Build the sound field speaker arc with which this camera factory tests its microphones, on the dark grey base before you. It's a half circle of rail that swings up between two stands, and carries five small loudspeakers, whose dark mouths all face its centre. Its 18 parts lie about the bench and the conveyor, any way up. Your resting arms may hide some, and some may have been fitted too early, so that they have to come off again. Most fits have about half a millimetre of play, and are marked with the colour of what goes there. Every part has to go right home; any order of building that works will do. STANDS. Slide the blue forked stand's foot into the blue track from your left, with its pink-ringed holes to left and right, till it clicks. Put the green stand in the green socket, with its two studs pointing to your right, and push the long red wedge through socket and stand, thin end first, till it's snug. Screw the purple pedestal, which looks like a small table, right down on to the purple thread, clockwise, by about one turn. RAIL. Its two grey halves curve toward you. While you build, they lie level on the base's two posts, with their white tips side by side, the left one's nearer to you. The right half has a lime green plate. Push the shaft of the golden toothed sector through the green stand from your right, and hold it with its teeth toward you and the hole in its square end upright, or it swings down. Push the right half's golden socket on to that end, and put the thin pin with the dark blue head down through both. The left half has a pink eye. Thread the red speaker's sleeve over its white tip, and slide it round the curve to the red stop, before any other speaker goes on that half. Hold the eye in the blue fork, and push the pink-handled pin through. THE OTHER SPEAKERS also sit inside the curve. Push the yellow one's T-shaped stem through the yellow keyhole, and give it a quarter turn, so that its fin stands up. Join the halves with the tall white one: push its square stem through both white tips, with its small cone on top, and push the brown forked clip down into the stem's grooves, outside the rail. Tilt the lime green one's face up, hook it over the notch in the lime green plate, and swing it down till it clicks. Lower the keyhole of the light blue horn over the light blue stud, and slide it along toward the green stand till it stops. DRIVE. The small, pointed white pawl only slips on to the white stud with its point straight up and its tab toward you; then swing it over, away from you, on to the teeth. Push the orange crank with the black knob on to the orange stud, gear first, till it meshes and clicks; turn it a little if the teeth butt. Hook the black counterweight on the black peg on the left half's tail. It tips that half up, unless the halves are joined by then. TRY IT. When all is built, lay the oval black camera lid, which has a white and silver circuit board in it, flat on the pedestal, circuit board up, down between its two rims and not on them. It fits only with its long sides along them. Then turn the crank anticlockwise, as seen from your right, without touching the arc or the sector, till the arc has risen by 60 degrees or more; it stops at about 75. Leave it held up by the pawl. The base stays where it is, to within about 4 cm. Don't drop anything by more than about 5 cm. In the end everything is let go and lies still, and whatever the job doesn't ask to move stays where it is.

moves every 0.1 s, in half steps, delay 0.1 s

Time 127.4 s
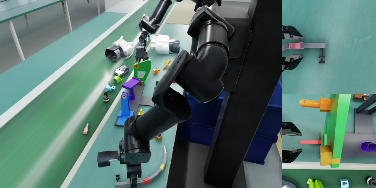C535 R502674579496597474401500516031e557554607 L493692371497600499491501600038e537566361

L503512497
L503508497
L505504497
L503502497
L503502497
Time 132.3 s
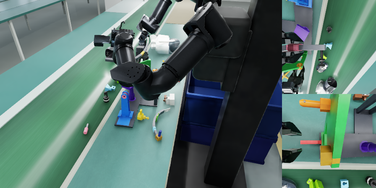C535 R502674579496597474401500516031e557554607 L472624507483585550502450587016e506592399

L497496503
L497496503
hold
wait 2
R500472500
R500442500
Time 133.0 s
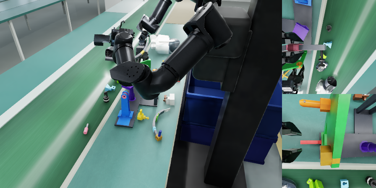C535 R503674578496597474401500516031e558553608 L471624508483585550503449586016e505593400

R494408500499502504500
R492388500
R490368499501502504500
R488354499500502506500
R464354482501508513500
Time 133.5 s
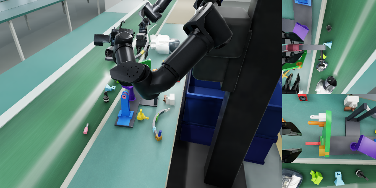C535 R503650578496597474402501517031e568542611 L471624508483585550503449586016e505593400

R443364466499512518500
R422378443500512523500
R414390437501516525500
R413396430502514523500
R416396429502514523500
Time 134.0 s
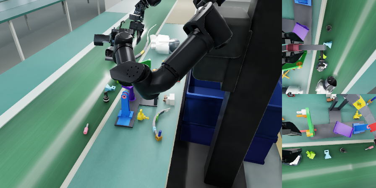C535 R488620567478594475406486531031e570531609 L471624508483585550503449586016e505593401

R444412416501516525500
R475428402501518527500
R525464395500514523500
R552486400501510519500
R571504408500510515500
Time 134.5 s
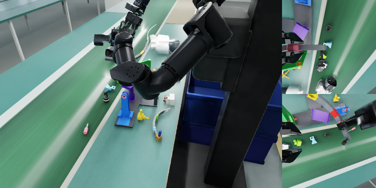C535 R482604546454587481418466546031e563523602 L471624508483585550503449586016e505593401

R568506411502510515500e471498484
R568508413500508515500
R566510412498508514500
R557526431501508511500
R546542444502504509500
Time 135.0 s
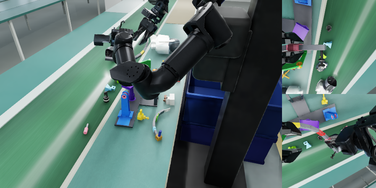C535 R497604525440579488430455556031e556523598 L471624508483585550503449586016e505593401

R535548464501504504500
R530548475499502502500
R516528486
R512516495
hold
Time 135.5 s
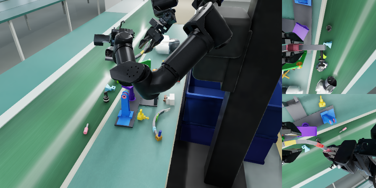C535 R503612518435576490434452558031e546526592 L471624508483585550503449586016e505593401

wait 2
R487520496
R471536494501500498500
R470542496
R474536495
R484528498
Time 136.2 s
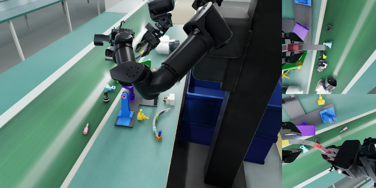C535 R498618517436576490434452557031e542529590 L471624508483585550503449586016e505593401

R490520499
R496510499
hold
hold
hold
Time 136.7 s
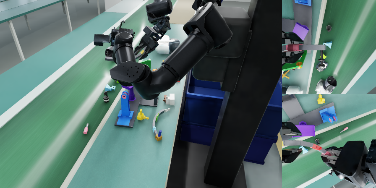C535 R496621517436576490434452557031e540532589 L471624508483585550503449586016e505593401

hold
R498500499500500500468
R498500499500500500468
R500500500500500500479
R502500499501500498488
R502500499501500498488
